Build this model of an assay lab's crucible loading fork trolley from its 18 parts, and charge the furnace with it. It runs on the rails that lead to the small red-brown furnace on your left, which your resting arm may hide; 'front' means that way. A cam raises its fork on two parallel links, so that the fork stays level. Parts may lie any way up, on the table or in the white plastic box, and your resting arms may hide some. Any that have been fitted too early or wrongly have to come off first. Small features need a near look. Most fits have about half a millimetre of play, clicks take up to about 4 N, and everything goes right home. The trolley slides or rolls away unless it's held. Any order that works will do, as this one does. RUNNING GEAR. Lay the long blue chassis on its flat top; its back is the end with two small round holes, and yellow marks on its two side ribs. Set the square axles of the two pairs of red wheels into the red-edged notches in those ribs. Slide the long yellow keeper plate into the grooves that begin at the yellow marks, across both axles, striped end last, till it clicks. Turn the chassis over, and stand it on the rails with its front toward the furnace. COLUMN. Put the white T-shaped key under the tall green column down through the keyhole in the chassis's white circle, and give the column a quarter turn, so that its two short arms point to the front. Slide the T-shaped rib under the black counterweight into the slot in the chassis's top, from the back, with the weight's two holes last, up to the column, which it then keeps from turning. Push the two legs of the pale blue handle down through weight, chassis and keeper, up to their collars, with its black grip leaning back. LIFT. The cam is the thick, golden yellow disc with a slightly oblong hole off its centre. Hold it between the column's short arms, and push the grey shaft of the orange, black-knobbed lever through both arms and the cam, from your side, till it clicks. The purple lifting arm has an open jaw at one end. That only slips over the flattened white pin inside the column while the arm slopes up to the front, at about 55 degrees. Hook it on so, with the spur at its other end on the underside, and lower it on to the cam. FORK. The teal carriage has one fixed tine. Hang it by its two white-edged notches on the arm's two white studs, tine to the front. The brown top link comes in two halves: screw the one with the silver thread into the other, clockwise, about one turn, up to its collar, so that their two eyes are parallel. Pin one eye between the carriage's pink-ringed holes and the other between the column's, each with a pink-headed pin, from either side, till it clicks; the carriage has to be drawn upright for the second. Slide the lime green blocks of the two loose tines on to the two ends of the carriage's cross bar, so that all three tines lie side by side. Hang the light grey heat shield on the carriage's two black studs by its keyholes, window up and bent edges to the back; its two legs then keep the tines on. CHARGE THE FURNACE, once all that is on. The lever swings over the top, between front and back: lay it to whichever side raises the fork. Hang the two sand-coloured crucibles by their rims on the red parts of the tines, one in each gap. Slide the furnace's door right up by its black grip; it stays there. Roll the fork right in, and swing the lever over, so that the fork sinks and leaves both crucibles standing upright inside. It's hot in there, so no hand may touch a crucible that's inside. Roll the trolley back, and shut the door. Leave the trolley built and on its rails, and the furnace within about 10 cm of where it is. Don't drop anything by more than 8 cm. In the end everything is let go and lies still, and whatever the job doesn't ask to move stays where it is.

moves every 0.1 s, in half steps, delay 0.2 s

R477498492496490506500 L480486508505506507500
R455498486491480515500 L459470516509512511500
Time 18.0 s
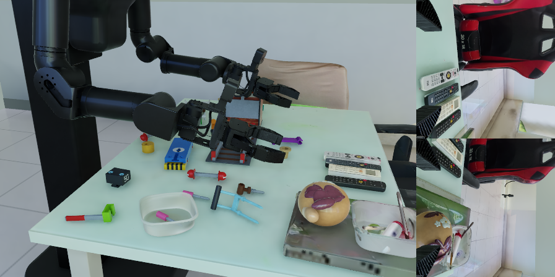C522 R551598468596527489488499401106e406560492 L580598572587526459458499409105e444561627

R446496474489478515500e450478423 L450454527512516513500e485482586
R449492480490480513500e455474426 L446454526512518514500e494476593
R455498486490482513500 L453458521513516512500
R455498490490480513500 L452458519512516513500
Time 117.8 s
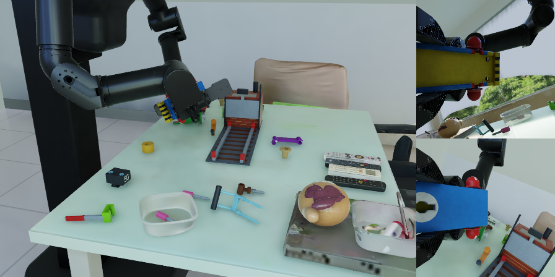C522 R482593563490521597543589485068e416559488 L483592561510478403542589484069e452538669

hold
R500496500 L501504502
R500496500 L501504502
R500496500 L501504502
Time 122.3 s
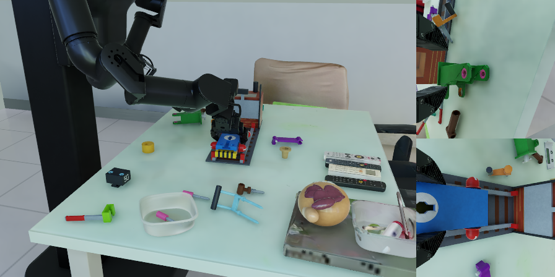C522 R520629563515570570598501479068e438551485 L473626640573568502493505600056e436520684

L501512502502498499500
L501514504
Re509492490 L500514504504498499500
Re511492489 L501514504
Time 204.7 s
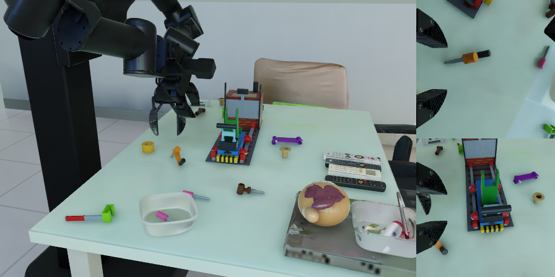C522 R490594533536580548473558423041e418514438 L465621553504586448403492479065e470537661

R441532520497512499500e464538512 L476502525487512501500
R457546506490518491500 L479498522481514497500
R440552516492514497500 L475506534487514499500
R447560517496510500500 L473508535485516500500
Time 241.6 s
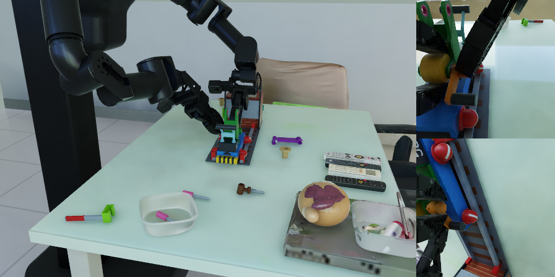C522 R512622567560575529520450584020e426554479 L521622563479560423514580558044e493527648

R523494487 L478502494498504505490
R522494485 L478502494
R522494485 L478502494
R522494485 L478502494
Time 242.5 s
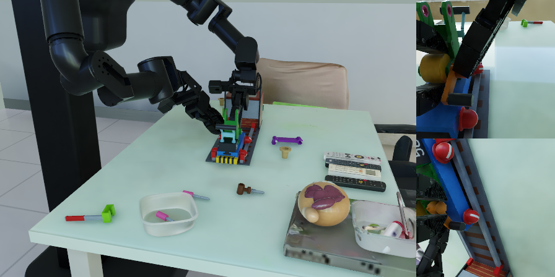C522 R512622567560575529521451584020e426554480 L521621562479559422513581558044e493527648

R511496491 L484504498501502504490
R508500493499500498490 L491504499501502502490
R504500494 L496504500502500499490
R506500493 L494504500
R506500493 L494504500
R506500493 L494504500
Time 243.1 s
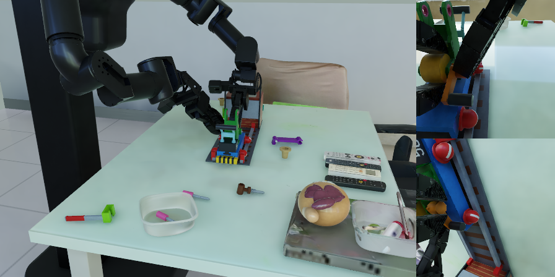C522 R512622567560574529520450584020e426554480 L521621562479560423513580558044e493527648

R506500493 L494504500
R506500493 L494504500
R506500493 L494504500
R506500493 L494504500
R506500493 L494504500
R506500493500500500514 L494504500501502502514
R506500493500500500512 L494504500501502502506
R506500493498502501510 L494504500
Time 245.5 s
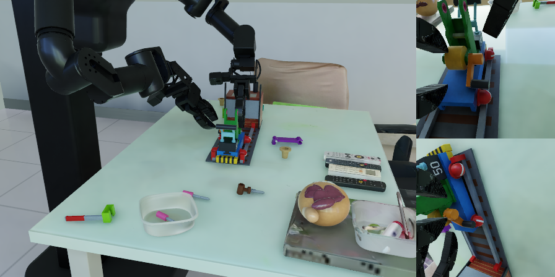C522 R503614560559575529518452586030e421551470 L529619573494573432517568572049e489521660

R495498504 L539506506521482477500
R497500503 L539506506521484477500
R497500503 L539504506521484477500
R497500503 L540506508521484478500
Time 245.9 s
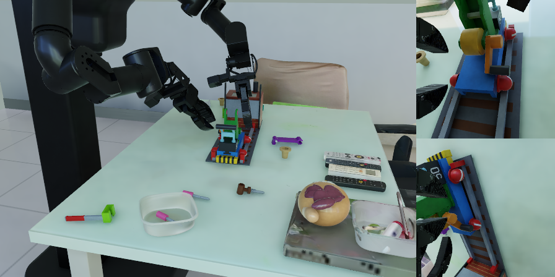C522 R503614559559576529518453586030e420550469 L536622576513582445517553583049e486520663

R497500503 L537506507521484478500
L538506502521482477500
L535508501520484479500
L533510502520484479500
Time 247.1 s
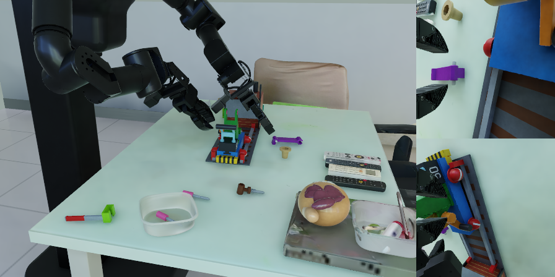C522 R502614560559576529518453586030e420550469 L559628582561579497500504600049e486533651

L511506506505494496500
L512508504
L516508502501498497500
L513506501
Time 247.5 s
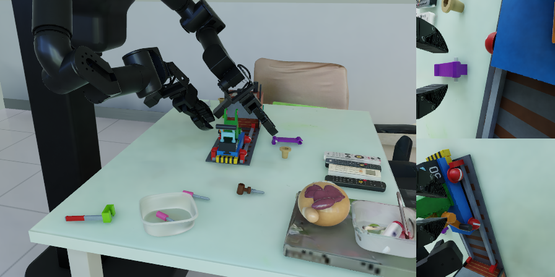C522 R502614560559576529518453586030e420550469 L560629583563577501497501600049e487535647

L508502499
L504498500
L504496499
L504496499
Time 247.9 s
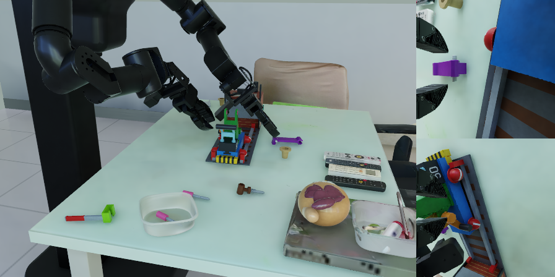C522 R502614560559576529518453586030e420550469 L562631583564577502497500600049e487536646

L504496499
L504496499
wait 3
L515508500501498497500
L527518502
L525518503501496497500
L520516507
L516516502
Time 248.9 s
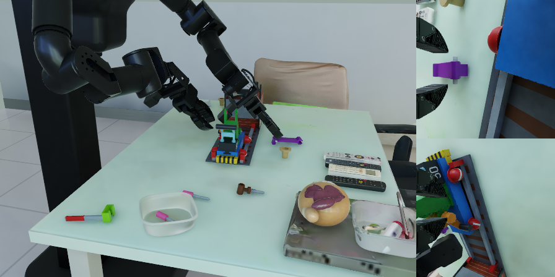C522 R502614560559576529518453586030e420550469 L566633583565576503495500600049e487537643

L515514505
L512512502
L507508501
L507508501
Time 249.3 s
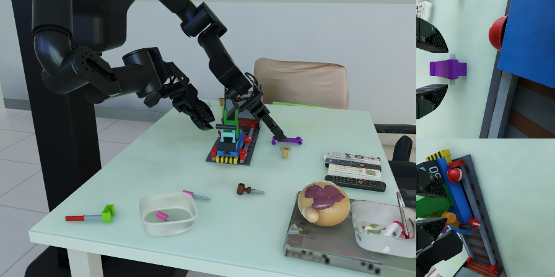C522 R502614560559576529518453586030e420550469 L569635583566575503495500600049e488538640

L510510503
L510512503
L506508504500500500460
L501504502500500500460
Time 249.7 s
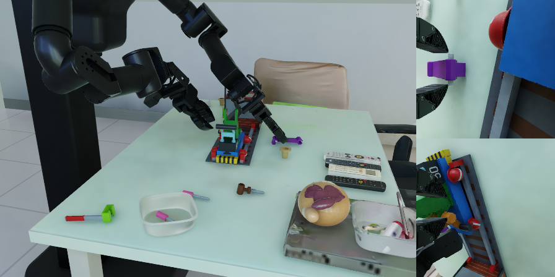C522 R502614560559576529518453586030e420550469 L570637583566575503495500600049e488538638

L499502503500500500460
L499502503500500500472
L499502503500500500472
L499502503501500502472
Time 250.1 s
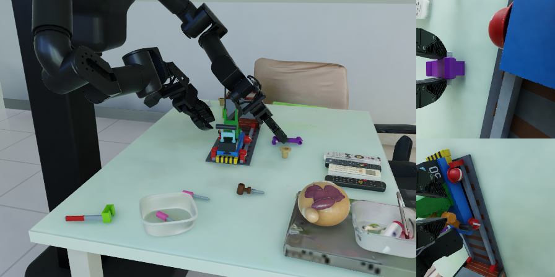C522 R502614560559576529518453586030e420550469 L571637583566575503495501600029e488539638

hold
hold
L500502504
hold
hold
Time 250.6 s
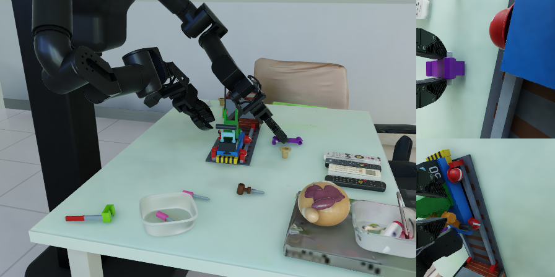C522 R502614560559576529518453586030e421549468 L571637583565576503495501600029e489538639

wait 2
R500468500 L499472503
R500438500 L496442501502502499490
R507422495 L496438489504512500490
R510424492 L488452481506520504490
R511426489502502499500 L483462485507522506490
R526438474507508497500 L484466487509522507490
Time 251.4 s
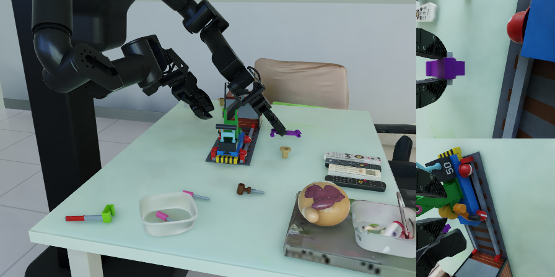C522 R502601560558576529518453586030e422548466 L568629583563578502502496600029e490533644

R539450458512514497500 L483470485509524507490
R544458450513518499500 L483470485509524505490
R550468447513518499500 L482472488509522505490
R553482444514520498500 L481472486509522505490
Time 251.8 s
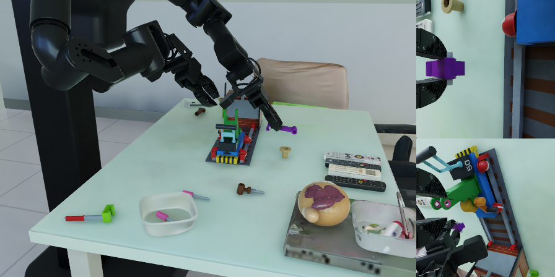C522 R508590554561573530525446580030e422545462 L564624583558581498518489598029e493527648

R554492437514522498500 L483472485507524506490
R531500459508512499500 L491482489503514503490
R531502459508512499500 L494480490505514502490
R541504451513518501500 L482480488509520505490
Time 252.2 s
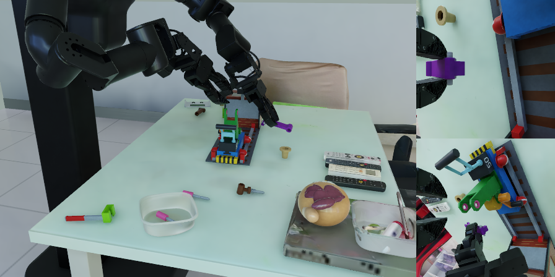C522 R516587545565570530533438572030e420543459 L560620581554584495531486594029e494523650

R552504436513522501500 L484472487509522507490
R553504438514520498500 L481472486509524507490
R552506436514522498500 L481468486509526507490
R541510447511518500500 L484474487507522506490
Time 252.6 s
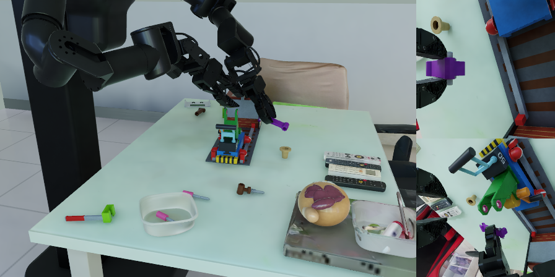C522 R526587535569566530541430559030e419542458 L556616580548588494547481586029e497519650

R533518459509514501500 L481470486509524507490
R529526465509512501500 L473468487513532510490
R516536476504508500500 L475462480513536510490
R506540489 L475462480514534507490
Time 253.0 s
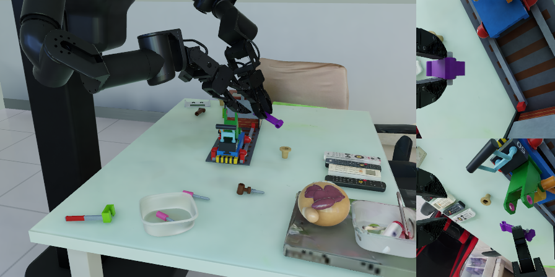C522 R533590527573563527546426549030e418542458 L550612580539592493564479574029e500514649

R499526496 L473462481514534507490
R499512496 L470464480513534510490
L473464481513534510490
L473464481513536510490
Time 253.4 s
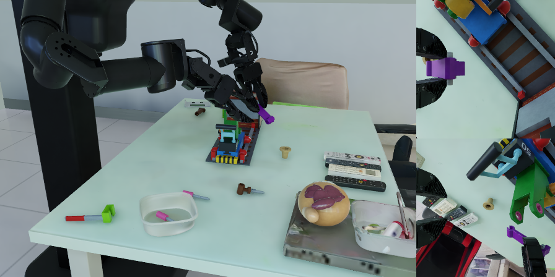C522 R534594525573563526547426548030e418543459 L544606578531595494579477557029e504509646

L474464483515536509490
L474464483515534509490
L473464481515534509490
L472464483515536509490
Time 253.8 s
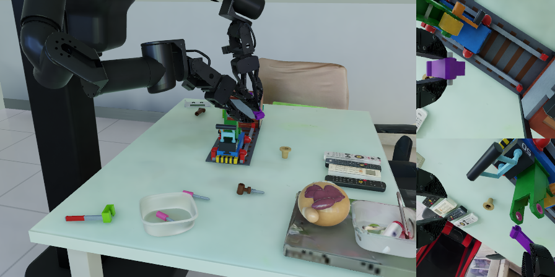C522 R534595525573563526547426548030e418543459 L537599576520598499593481531029e508502638

L472466483513536510490e520440459
L472466485513534510490e517430456
L478464489516536507490
L474466489516536507490
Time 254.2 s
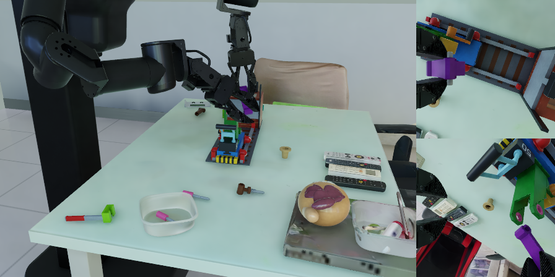C522 R534595525573563526547426548030e418543459 L530594574512599504599488509029e511495631

L472472485514534507490
L475478486512532508490e502428447
L482496483509522505490e499442451
L496506489506514500490
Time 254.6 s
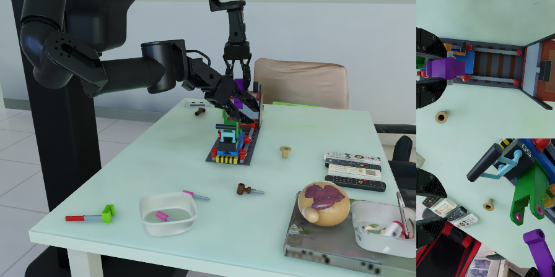C522 R534595525573563526547426548030e418543459 L524588572506599512599496485029e513485623

L493514488503508501490
L496508489
L498510490e497486477
L497512488e498484475
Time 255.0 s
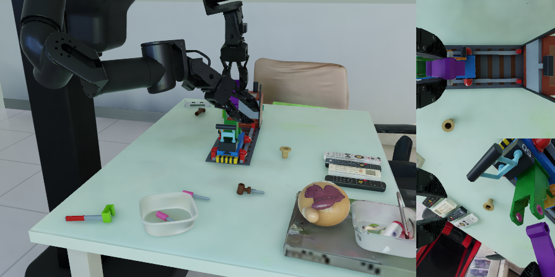C522 R534595525573563526547426548030e418543459 L522589570505599516597498477029e513479616

L504510490
L503512490
L500514489
L499508492
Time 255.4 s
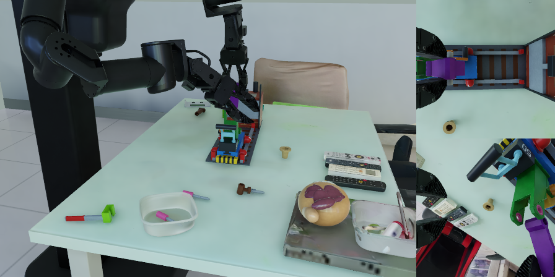C522 R534595525573563526547426548030e418543459 L522591569505599516597499477029e513478613

L500504494
L500500494
L500500494
L500500494
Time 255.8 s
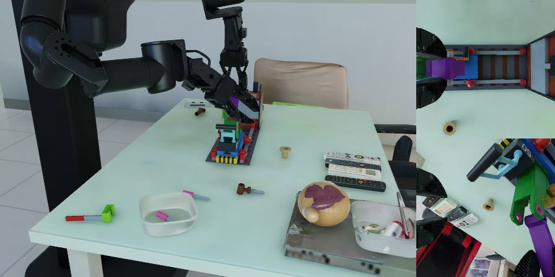C522 R534595525573563526547426548030e418543459 L522592569505599516597499476029e513479612

L500500494
L500500496
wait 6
L500502500503500501490
L499502503503498501490
L500502504
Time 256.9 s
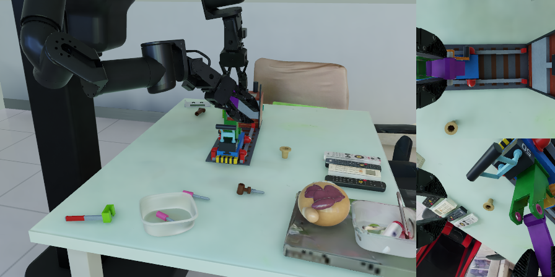C522 R534595525573563526547426548030e418543459 L522592568505599516597499476029e513479612

hold
L499506498
L499512496
L499510496
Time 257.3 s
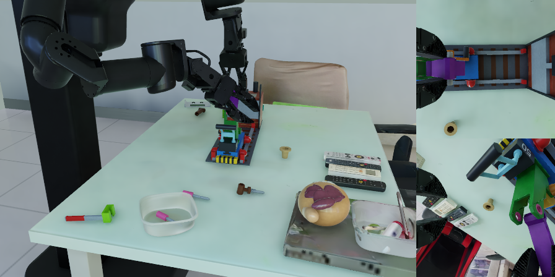C522 R534595525573563526547426548030e418543459 L522593568505599516597499476029e513479611

L498510494e498498486
L498512494e498500486
L502508499
L500510500
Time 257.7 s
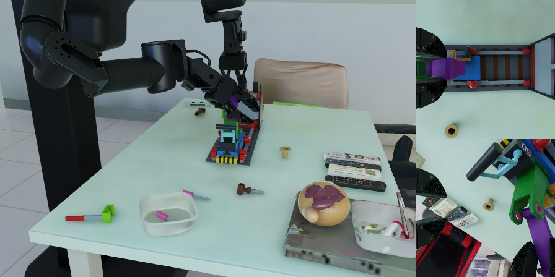C522 R534595525573563526547426548030e418543459 L521595567505599516597499476029e513480609

L499512496
L499510496
L499510496
L499514496
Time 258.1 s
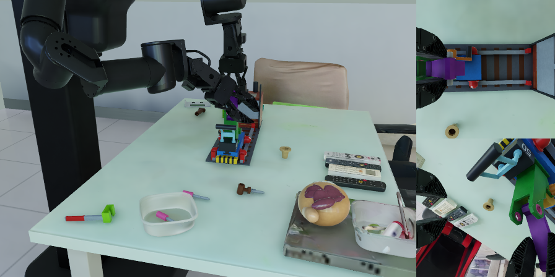C522 R534595525573563526547426548030e418543459 L521597566505599516597499476029e513481608

L499512498
L499510498
L500512496
L499510496
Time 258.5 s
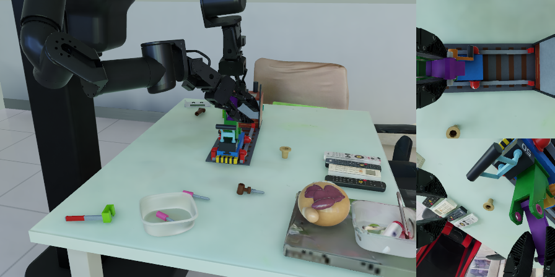C522 R534595525573563526547426548030e418543459 L521599565505599516597499476029e513482606

L499512498
L499514496
L499510496
L500510496
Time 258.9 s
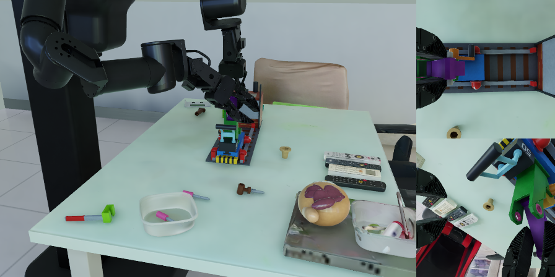C522 R534595525573563526547426548030e418543459 L521601564505599516597499476029e513484605

L500512494
L499512496e499520498
L499508498e500518500
L497506499
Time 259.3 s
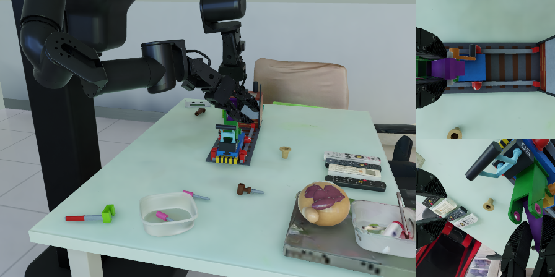C522 R534595525573563526547426548030e418543459 L520603563506598517597499476029e513486604

L499504498
L499506498
hold
hold
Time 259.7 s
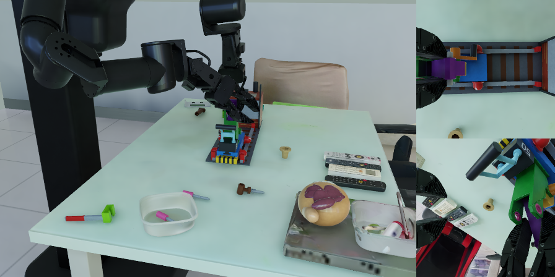C522 R534595525573563526547426548030e418543459 L520604562505599516597499476029e513487605

L500500500
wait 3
L501504504488500503508
L501508508478500505500
L501506508484500504500
L500506506484500504500
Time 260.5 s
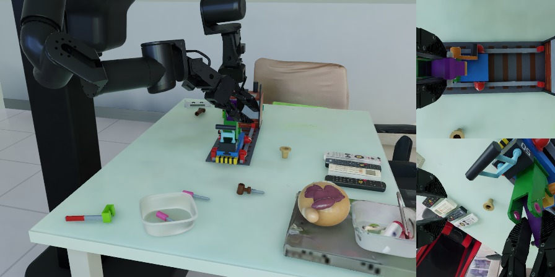C522 R534595525573563526547426548030e418543459 L520604562504599511597499476029e513487608

L501508508476500505500
L501506508484500504500
L500506506484500504500
L500508506476500505500
